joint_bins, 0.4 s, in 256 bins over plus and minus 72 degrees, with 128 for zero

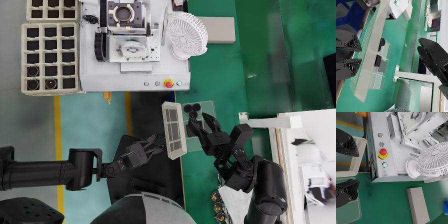R joints 0 -25 5 -140 -90 72 -47, 376 -54 210, 58 50 -65, 40 -86 -31, 47. L joints 4 64 -64 -133 28 2 27, 254 25 116, 64 -65 -41, -71 -70 0, 13. Camera 279 79 884, 11 -4 -99, 31 -95 7

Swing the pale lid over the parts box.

128 128 128 128 128 128 128 130 117 112 130 120 138 158 133 33
